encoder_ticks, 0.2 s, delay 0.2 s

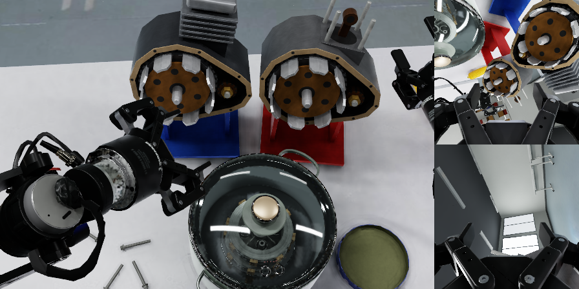R joints 48 -14 40 28 -17 23 27, 645 -235 258, 93 34 13, 4 27 -96, 87. L joints -70 53 -26 -120 -75 44 -9, 413 113 307, 64 -47 -61, 76 52 39, 77. Camera 96 67 902, 46 1 -89, 3 -100 0
2593,1888,2503,2371,1851,2314,2360,87,1252,2652,1748,687,1190,2552,1944,77

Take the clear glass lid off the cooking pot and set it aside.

2593,1888,2503,2371,1851,2314,2360,87,1122,2575,1863,688,943,2553,1792,72
